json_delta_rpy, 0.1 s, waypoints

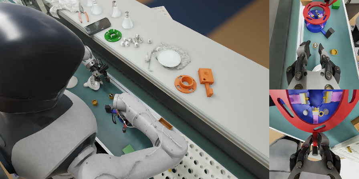R 284 -58 115, -2 0 -100, 58 -82 -1, 15. L 373 216 161, -2 -82 -57, -100 2 0, 25. Camera 64 -334 1065, 38 35 -85, 68 -74 0

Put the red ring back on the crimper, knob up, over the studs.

{"right": {"position": {"x": 4.2, "y": 0.9, "z": -5.3}, "rotation": {"roll": -0.3, "pitch": -0.8, "yaw": 0.2}, "grip": 0.00}, "left": {"position": {"x": -0.4, "y": -0.1, "z": 0.4}}}
